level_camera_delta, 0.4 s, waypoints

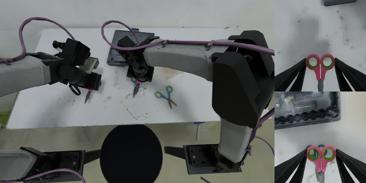R 27 506 310, 6 95 30, 97 1 -23, 62. L -196 485 256, 7 95 32, 98 0 -21, 62. Camera 548, 2 92 40, 100 -2 0

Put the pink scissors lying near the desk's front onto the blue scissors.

R499498503503502497459 L500499501501501500458
